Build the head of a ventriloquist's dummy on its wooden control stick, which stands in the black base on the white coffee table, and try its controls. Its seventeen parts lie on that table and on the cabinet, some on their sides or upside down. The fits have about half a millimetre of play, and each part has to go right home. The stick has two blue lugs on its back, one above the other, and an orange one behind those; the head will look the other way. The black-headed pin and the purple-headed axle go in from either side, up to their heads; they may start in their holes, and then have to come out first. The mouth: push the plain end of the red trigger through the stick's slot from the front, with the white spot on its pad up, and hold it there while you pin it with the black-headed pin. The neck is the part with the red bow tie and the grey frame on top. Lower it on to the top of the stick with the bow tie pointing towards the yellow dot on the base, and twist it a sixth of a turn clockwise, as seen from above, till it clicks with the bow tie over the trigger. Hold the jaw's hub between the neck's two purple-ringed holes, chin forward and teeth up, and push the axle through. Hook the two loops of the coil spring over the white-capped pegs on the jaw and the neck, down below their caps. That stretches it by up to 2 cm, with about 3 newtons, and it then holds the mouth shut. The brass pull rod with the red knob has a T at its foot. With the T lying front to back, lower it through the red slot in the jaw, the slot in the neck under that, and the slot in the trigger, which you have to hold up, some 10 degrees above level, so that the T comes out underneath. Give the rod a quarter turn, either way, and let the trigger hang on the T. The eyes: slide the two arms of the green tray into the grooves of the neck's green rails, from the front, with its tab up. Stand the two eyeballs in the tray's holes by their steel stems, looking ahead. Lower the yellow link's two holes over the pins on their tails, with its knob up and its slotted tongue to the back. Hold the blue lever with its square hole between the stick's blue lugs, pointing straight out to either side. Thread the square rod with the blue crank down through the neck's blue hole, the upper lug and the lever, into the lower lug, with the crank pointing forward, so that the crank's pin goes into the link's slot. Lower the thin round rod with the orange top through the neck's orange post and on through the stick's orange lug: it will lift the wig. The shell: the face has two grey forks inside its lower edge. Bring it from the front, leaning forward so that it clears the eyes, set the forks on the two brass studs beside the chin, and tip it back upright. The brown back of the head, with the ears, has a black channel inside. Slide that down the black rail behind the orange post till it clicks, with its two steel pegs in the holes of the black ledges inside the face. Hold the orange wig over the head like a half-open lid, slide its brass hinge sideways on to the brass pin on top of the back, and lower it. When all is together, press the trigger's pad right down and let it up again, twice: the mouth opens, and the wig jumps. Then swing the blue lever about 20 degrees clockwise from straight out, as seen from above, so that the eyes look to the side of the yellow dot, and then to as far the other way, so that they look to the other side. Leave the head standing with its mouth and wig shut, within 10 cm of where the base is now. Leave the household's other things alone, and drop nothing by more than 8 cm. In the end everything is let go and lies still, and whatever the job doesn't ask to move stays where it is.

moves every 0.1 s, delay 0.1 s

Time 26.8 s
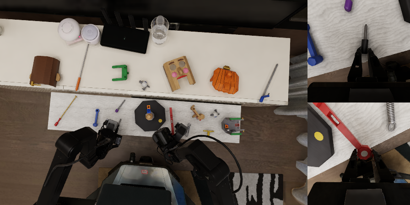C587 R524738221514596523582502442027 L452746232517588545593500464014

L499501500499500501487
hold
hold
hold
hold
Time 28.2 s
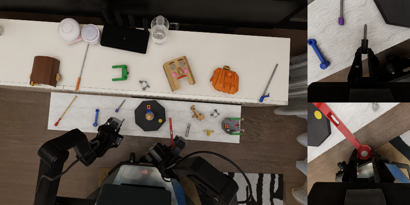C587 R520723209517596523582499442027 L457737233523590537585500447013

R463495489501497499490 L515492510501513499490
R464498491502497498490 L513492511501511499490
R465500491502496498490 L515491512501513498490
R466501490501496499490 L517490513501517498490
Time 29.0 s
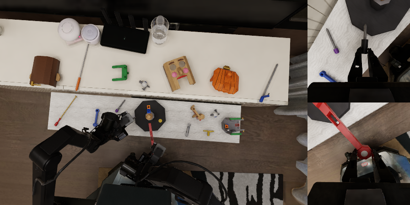C587 R501720203517595527585500447027 L468732239539589523553498416013

L515482515504517496490
L514482514503516496490
L510486510502510497490
L508487510503507497490
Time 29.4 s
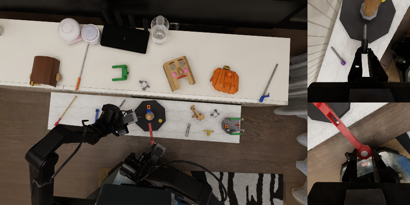C587 R501720203517595527585500447027 L474727244548587515532499405013

L507488506503509497490
L507488506502508497490
L506489507502506497490
L504491505502504498490
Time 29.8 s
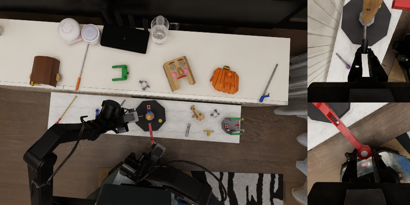C587 R501720203518595527585500447027 L475725245551585511522500402013

L503492504502504498490
L504491504502505498490
L505490505502505498490
L505490505502504498490
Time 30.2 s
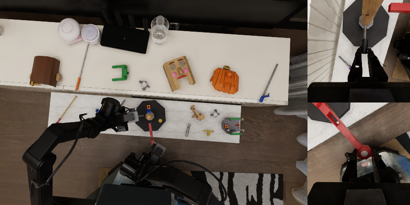C587 R501720203518595527585500447027 L476723247554584509514501401013

L503493503501502498490
L502495502
L501497501
L501496501
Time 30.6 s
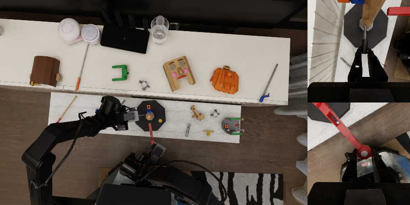C587 R501720203518595527585500447027 L477722247555583508513501401013

L501497500
L501497501
L501497501
L501498500
hold
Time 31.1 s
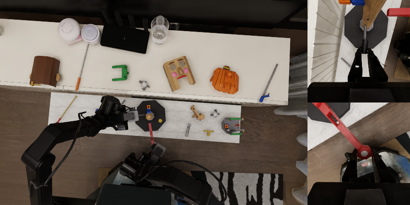C587 R501720203518595527585500447027 L477721248555583509513502401013

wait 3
R501500501498500501490
R502499502496499502490
R502499505496500502490
R501498507498500502490
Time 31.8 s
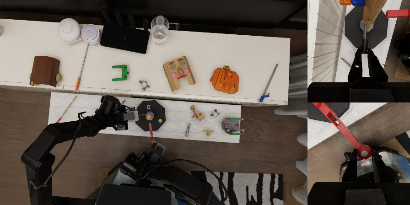C587 R501721204517595525585498448027 L477721248555583509513502401013

R499498508498500502490
R498498506
R499498504
R499498501
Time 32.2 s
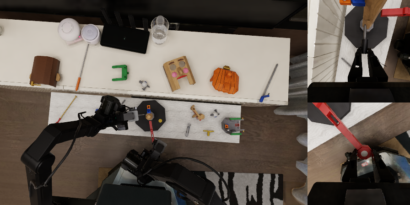C587 R501721206516596523585499447027 L477721248555583509513502401013

hold
hold
hold
hold
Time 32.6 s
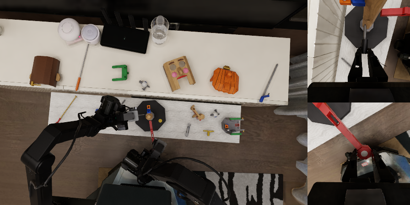C587 R501720206516596523585499447027 L477721248555583509513502401013

hold
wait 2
R499500501499499503490
R498499503498499505490
R500499504499500503490
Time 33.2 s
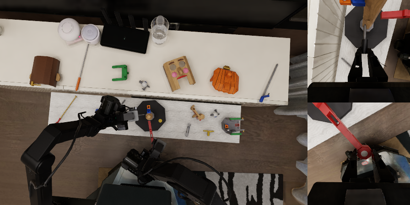C587 R500720206512597521586501449027 L477721248555583509513502401013

R502499503
hold
hold
R502502500
R504502500
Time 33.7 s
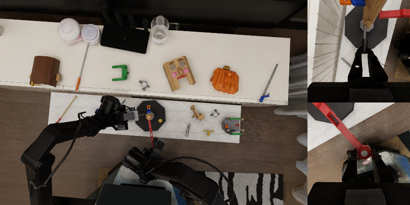C587 R501720207511597521586501449027 L477721248555583509513502401013

R503502500
R502501499
hold
hold
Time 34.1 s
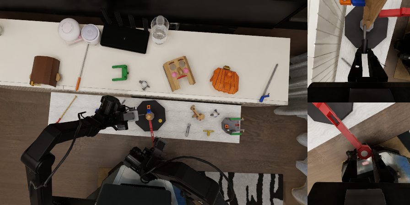C587 R502720207511597521586501449027 L477721248555583509513502401013

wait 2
R500501502501501500490
R499501504502502499490
R501501504
R502500504
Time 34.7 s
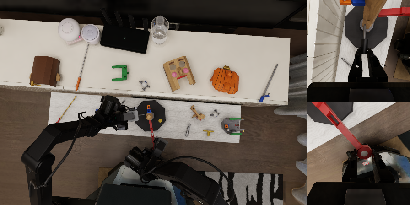C587 R501720208511597522585502448027 L477721248555583509513502401013

R501501503
R500502503500501499490
R498501503
R497501502500502500490
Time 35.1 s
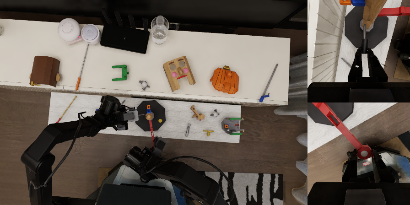C587 R501720208512597521585501447027 L477721248555583509513502401013

R497500502
R497501501500502500490
R496501501
R496501501500502499490
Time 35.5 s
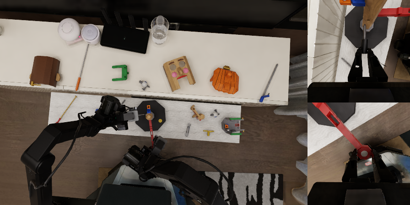C587 R500720209511597522584503445027 L477721248555583509513502401013

R497501501
R497501501500502499490
R497501503500503499490
R497502506500503499490
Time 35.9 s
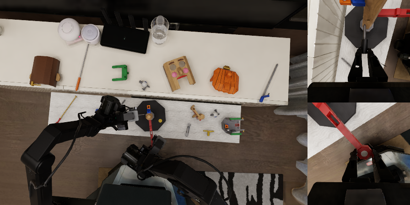C587 R499720210512597521582502443027 L477721248555583509513502401013

R498502507
R499502507
R499502507
R499501506
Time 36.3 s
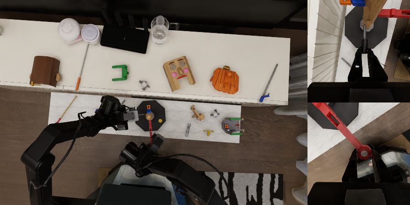C587 R498720212513597521581502441027 L477721248555583509513502401013

R499501507
R500501507
R500502507
R500501507
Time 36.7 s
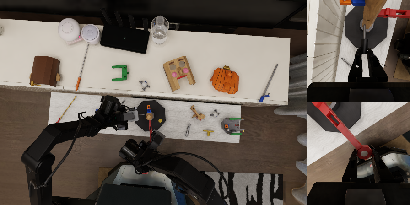C587 R498720215513597521581502441027 L477721248555583509513502401013

R500501507
R500501506
R499502506
R500502507
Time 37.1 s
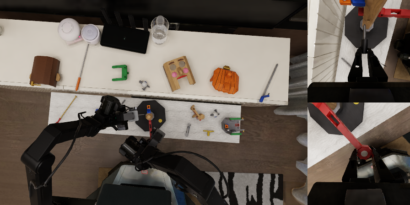C587 R497720217513597521581502441027 L477721248555583509513502401013

R500502507
R500501507
R499501507
R500502506
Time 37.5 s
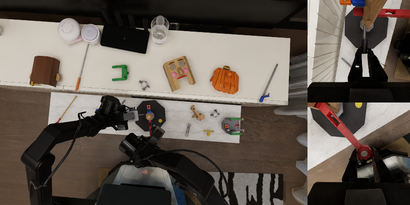C587 R497720220513597521581502441027 L477721248555583509513502401013

R500502506
R500502507
R500501507
R500502504
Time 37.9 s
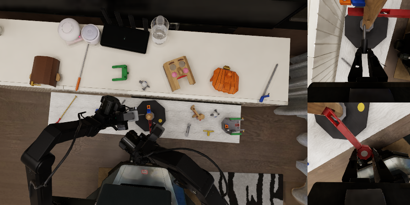C587 R497720222513597521581502441027 L477721248555583509513502401013

hold
hold
hold
hold
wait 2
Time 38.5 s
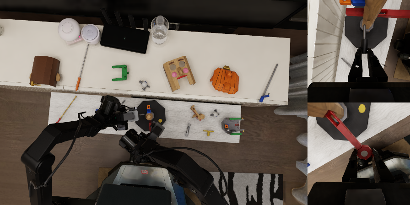C587 R497720223514597521581502441027 L477721248555583509513502401013

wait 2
L501501498500502499490
L502503495500504497490
L503504493500504497490
L501504495
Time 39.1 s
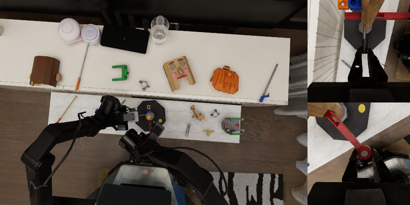C587 R497720223514597521581502441027 L478720247558581507510502400013

L500503497
L500502498
L500502499
L500502499
L500502499
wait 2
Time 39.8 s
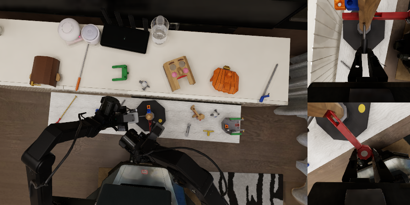C587 R497720223514597521581502441027 L478721246559581507509502400013

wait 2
L503500500
L506500500
L508500500
L509499500
L511498501
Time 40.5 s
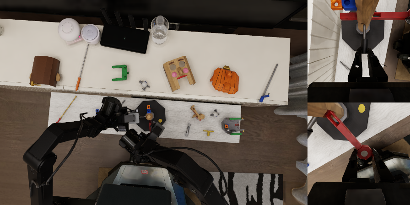C587 R497720223514597521581501441027 L479722246558581506508502400013

L511498501
L513497501
L516496501501501497490
L517495501501502497490
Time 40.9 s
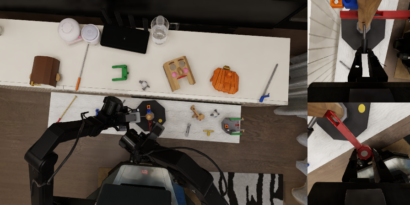C587 R497720223514597521581501441027 L479722246556583506509501400013

L500500500500500500490
L500500500
hold
L502499501
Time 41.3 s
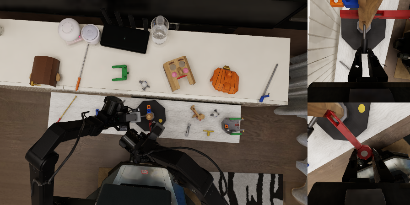C587 R497720223514597521581501441027 L479723246555583506509501400013

L502499501
L499498501
L496498501
L495499501
L497499501
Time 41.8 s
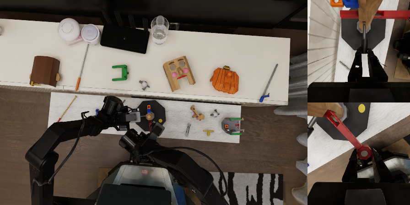C587 R497720223514597521581501441027 L479723246556583506509500400013

L498499501
hold
hold
hold
hold
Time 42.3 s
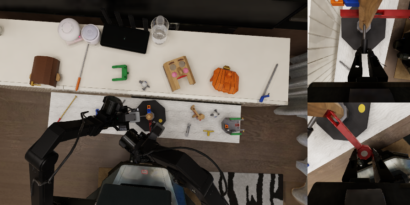C587 R497720223514597521581501441027 L479723246556582506509501400013

hold
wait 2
L499497500
L499494500500501498490
L499495500
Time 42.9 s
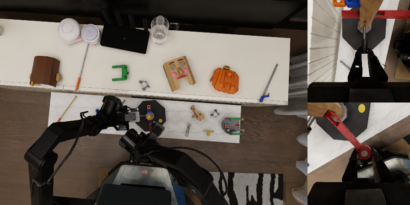C587 R497720223514597521581501441027 L479721247557582506509501400013

L498499499
L499501498
L500501498
hold
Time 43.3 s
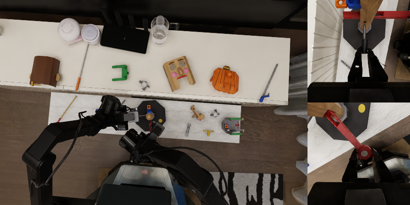C587 R497720223514597521581501441027 L478721247558581506509501400013

hold
L501501498500501499490
L501501498
L500501498
hold
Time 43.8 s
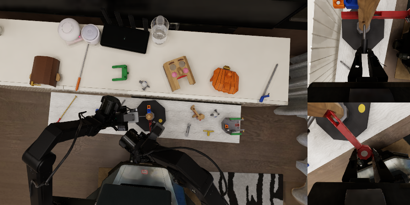C587 R497720223514597521581501441027 L478721246558581505508501400013

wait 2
L504500500
L506501499
L507501499
L509500499
L510500500
L509499501
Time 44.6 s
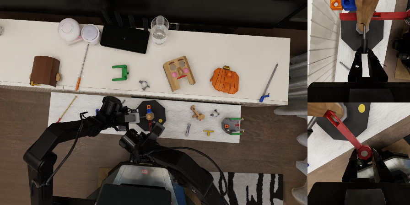C587 R497720223514597521581501441027 L479722246557582505508501400013

L511498501
L514498501
L517497501
L519496501501501496490
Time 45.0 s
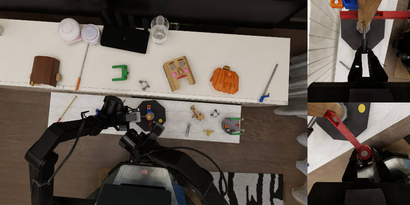C587 R497720223514597521581501441027 L479723246555583505509500400013

L500500500500500500490
L500500500
hold
L502499501
L499499501
L496499501
L496499501
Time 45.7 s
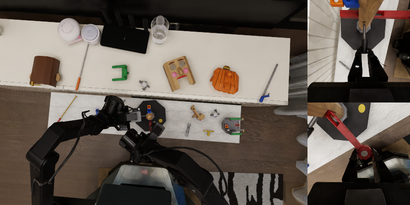C587 R497720223514597521581501441027 L479723246555583505509500400013

L498499501
hold
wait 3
L499495500500500498490
L499491500501501496490
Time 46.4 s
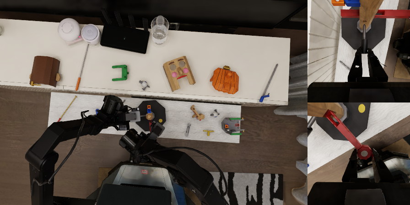C587 R497720223514597521581501441027 L479722246556583505509500400013

L498494500
L498498501
hold
hold
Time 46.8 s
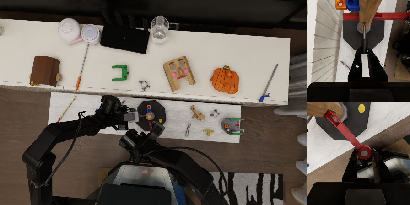C587 R497720223514597521581501441027 L479720247559581505508500400013

hold
L503501498
L505502498
L507502498
L509501499
L509502498
L511501499
L512500499
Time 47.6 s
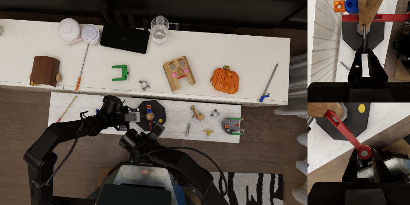C587 R497720223514597521581501441027 L481721247558581506509501400013

L509500498
L508500499
L509500499
L508500499
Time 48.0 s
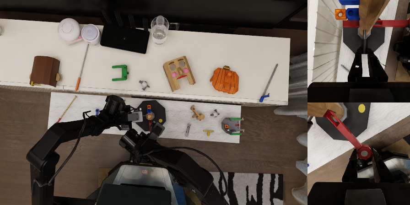C587 R497720223514597521581501441027 L483721247558581506508501400013

L508500499
L509500499
L508500499
L508500499
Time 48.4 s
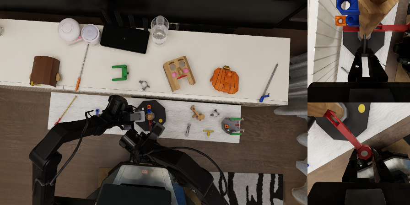C587 R497720223514597521581501441027 L485721247559581506508501400013

L509500499
L508500499
L510500498
L513501499
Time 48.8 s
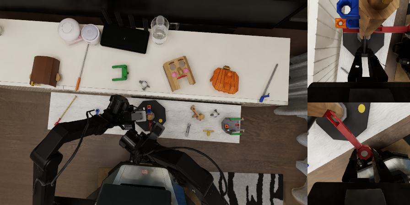C587 R497720223514597521581501441027 L486721247558582505508500400013

L513500498
L500500500500500500490
L500500500
hold
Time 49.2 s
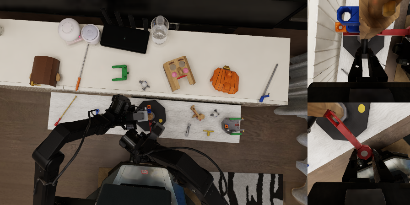C587 R497720223514597521581501441027 L487721247557582505508500400013

L502500500
hold
L501500500500500500514
L501500500500500500509
L501500500500500500507
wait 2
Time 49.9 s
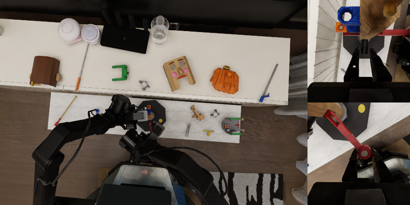C587 R497720223514597521581501441027 L487721248558582505509501400022

hold
L495494500
L489488500
L484480499
L480474500
L486483499
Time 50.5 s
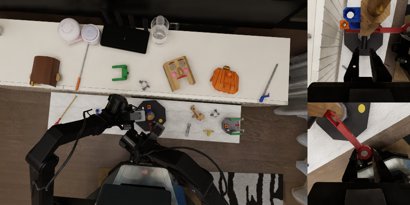C587 R497720223514597521581501441027 L483714247558581505509500400022

L493493500
L498500499
L498503498
L498503499
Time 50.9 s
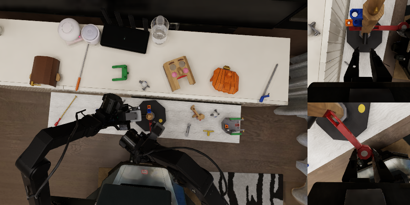C587 R497720223514597521581501441027 L482711248558581506509501400022

L498502499
L498502499
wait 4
R499503500505501501490
R499507500510500502490
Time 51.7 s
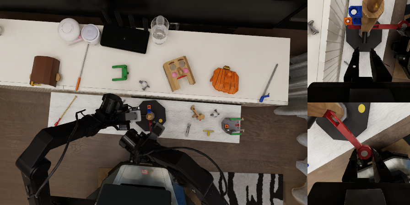C587 R497720223514597522580502441027 L481712248558581506509501400022

R500513500516500502490
R500517500518499503490
R500519502519500502490
R500519502520500502490
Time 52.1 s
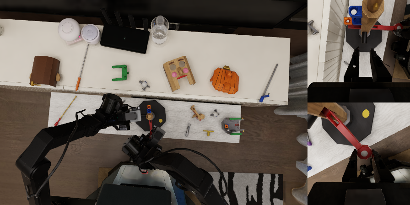C587 R497726224511590541581516443027 L481712248558581506509501400022

R501519504520500502490
R502519506520501502490
R502518506517501501490
R501516504515501501490
